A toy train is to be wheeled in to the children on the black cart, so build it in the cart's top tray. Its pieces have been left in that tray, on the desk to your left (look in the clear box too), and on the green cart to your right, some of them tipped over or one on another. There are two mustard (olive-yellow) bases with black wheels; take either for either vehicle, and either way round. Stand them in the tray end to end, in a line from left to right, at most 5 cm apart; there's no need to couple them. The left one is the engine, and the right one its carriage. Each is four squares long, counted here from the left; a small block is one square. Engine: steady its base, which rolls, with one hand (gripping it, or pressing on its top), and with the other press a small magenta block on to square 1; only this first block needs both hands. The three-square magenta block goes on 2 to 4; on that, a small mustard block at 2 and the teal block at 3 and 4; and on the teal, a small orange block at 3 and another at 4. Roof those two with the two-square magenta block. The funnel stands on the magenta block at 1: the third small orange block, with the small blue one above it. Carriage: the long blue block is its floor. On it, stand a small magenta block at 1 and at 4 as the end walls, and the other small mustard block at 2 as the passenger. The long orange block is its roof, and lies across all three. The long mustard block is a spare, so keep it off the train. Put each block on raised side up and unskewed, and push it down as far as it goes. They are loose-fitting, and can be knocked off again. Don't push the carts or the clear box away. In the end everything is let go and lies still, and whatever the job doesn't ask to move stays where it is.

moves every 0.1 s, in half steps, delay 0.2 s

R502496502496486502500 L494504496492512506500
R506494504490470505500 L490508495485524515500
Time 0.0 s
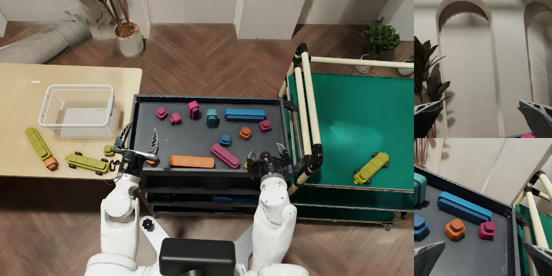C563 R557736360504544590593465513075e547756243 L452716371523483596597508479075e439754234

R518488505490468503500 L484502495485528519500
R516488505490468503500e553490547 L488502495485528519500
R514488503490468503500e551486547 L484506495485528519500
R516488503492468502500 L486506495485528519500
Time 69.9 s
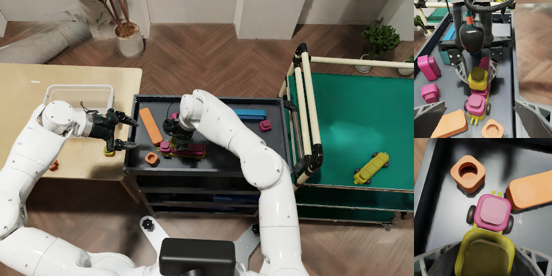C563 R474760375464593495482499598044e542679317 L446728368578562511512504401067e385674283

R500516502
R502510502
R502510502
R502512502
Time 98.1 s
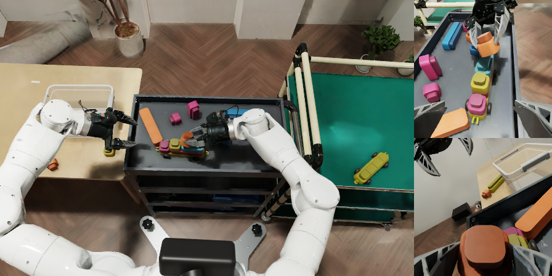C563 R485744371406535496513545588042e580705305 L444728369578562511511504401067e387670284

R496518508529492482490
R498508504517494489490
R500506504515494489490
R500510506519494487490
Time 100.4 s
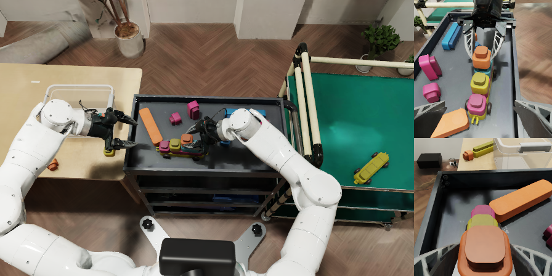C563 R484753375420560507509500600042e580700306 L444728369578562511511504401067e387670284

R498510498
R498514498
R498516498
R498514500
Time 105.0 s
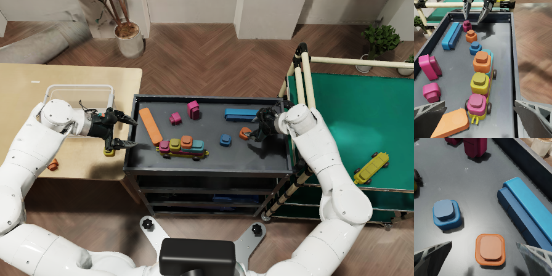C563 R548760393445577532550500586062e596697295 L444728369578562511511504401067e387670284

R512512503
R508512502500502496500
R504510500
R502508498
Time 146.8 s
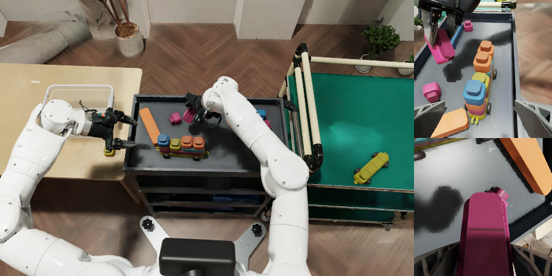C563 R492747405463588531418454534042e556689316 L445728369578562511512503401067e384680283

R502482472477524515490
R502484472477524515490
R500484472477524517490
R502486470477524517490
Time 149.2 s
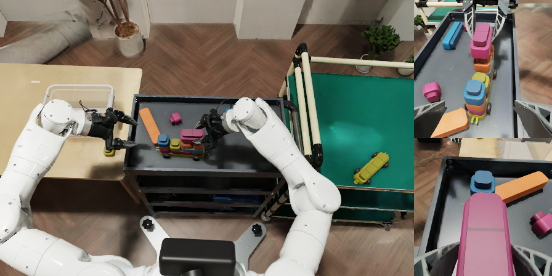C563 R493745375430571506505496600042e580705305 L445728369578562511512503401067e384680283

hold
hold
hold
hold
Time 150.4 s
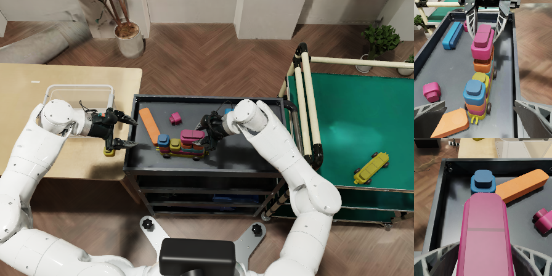C563 R493746374430571507507498600042e581707304 L445728369578562511512503401067e384680283

R500514498
R500512498
R500514500
R500516500
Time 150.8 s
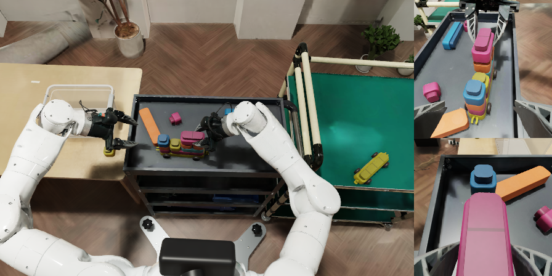C563 R493748374430571507507498600042e580708304 L445728369578562511512503401067e384680283

R500516498
R500512498
R500508498
R500506500
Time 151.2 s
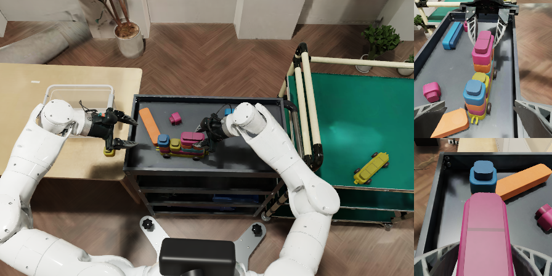C563 R493750374430571507507498600042e580708304 L445728369578562511512503401067e384680283

R500506500
R502506498
R502504498
R502504498
R502504500
R502504500
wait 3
R500502500500502500516
R500502500500502500516
R500502500500500500514
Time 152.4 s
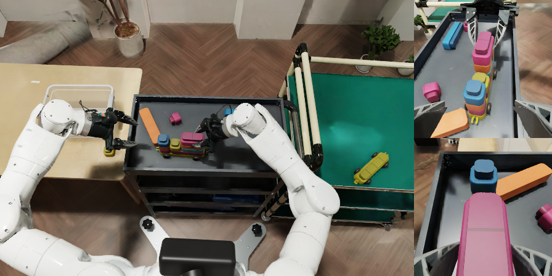C563 R493750374430571507507497600042e580708303 L445728369578562511512503401067e384680283

R498492502
R498492502
R496494500
R498494500
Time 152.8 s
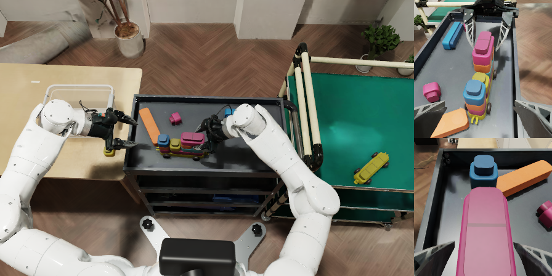C563 R494751374430571507507498600057e581709303 L445728369578562511512503401067e384680283

R516460499
R534426496500502500500
R552418499500518502506
R562434495498532502506
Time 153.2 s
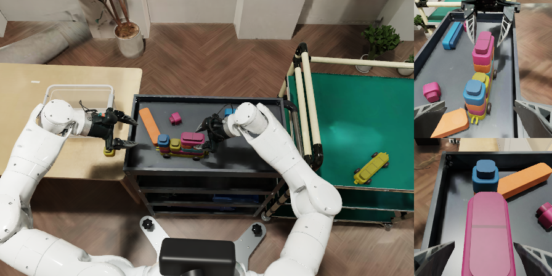C563 R496746373430571507507498600057e583707302 L445728369578562511512503401067e384680283

R566454490498532502500
R559466487498528502500
R551478489498524502500
R556482491498522502500
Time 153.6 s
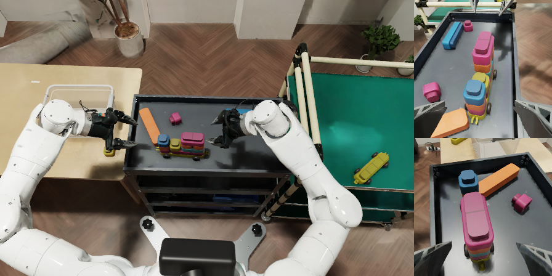C563 R509733373432571521529499596062e593704295 L445728369578562511512503401067e384680283

R563484489496524502500
R568482490498526502500
R566486490498524502500
R567490488496524502500
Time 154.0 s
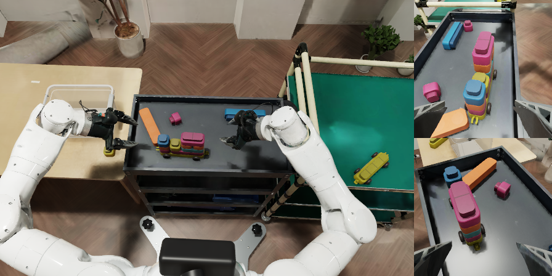C563 R522729371436570532546502589062e601705286 L445728369578562511512503401067e384680283

R570490490496524502500
R542494494498514500500e524478469
R544496494498514500500
R560494491498520500500
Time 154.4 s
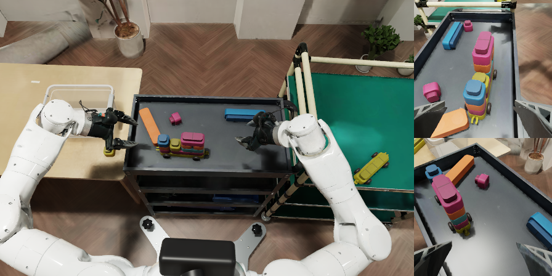C563 R535726370441570541560504580062e607704277 L445728369578562511512503401067e384680283

R574494490498524500500
R544498492498514500500
R546500492498514500500
R562498491498520500500
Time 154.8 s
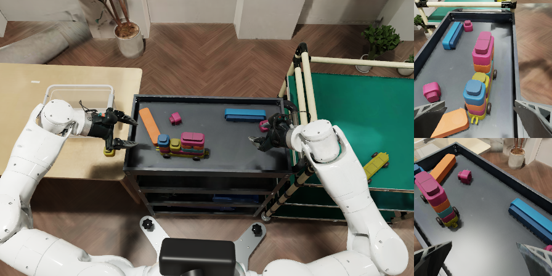C563 R547725368447570548570505571062e612699269 L445728369578562511512503401067e384680283

R574496490498524500500e519466451
R544500492498514502500e512470467
R546500494498514500500
R562500493496520500500
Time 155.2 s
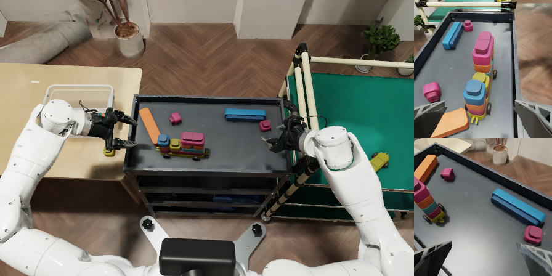C563 R559724367453570554579506561062e615695261 L445728369578562511512503401067e384680283

R574498492496524500500
R546500494498516500500
R548502493498514500500
R562504491498518502500
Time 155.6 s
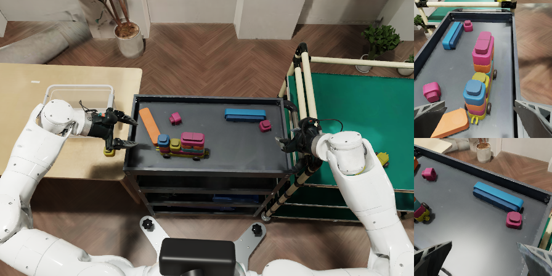C563 R571723365461571558587508549062e617690254 L445728369578562511512503401067e384680283

R576502492498524502500
R548502493498516500500
R548506493498516500500
R564508491496520500500
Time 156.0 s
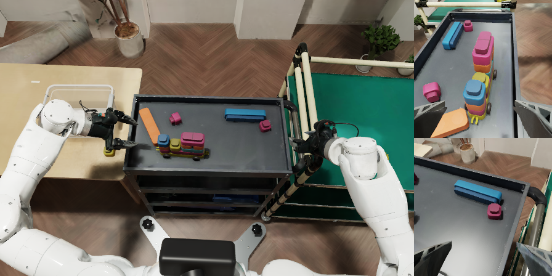C563 R583723364468571562592509537062e617685248 L445728369578562511512503401067e384680283

R576510490496524500500
R548508493498516500500
R548512491496516500500
R562514491496520502500
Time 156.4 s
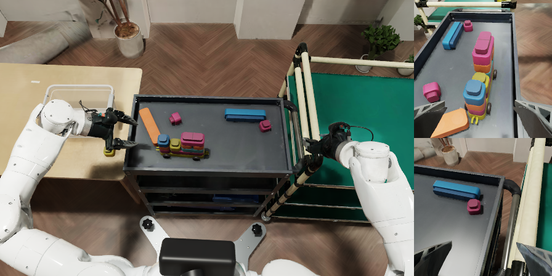C563 R594723363476572565597510524062e617682243 L445728369578562511512503401067e384680283

R576514490496524500500
R550512491496516500500
R548514491498516500500
R564520491498522500500
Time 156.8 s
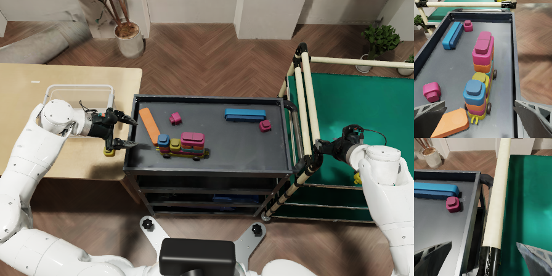C563 R606725361485573566599511511062e617679240 L445728369578562511512503401067e384680283

R573524488496524500500
R548518491496516500500
R548522491496516498500
R558530491496520498500
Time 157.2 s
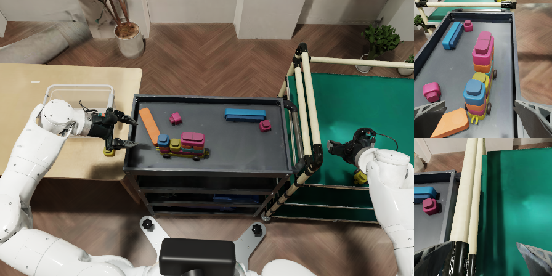C563 R618728360494574567599511497062e617678239 L445728369578562511512503401067e384680283

R567534488496524500500
R546522492498516500500
R544526492496516498500
R558536491496522498500
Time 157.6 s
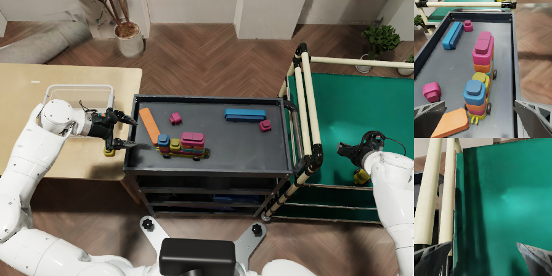C563 R629732359504575566598510483062e617678239 L445728369578562511512503401067e384680283

R564544491496524500500e501502512
R542530492496516500500
R540528494498516498500
R550536495498522498500
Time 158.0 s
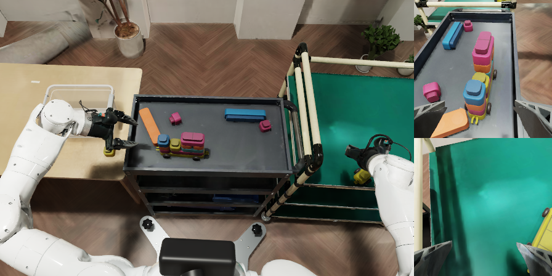C563 R640739357514577563595508469062e617679241 L445728369578562511512503401067e384680283

R559548489494526498500
R538532494496516500500
R536534494498516500500
R550544493498522498500
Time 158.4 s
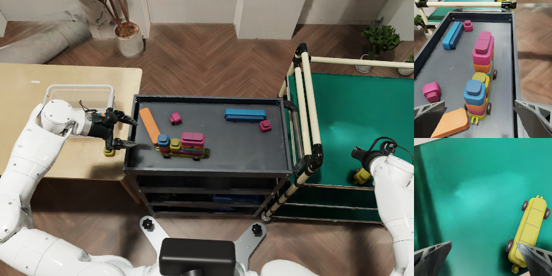C563 R649745356524577559589506455062e617682244 L445728369578562511512503401067e384680283

R556556491494526498500
R534534494496516500500
R530532498498516500500
R542542498498522498500
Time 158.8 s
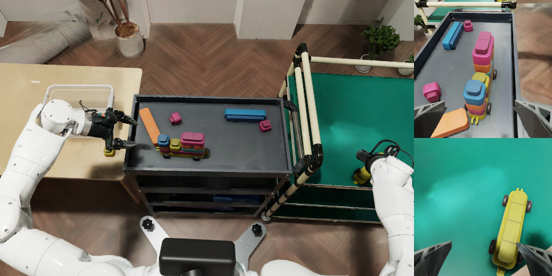C563 R658753355533578553582504443062e617687248 L445728369578562511512503401067e384680283

R538546498498522498500
R528528496498516498500
R520524499498512498500
R520526501498512498500
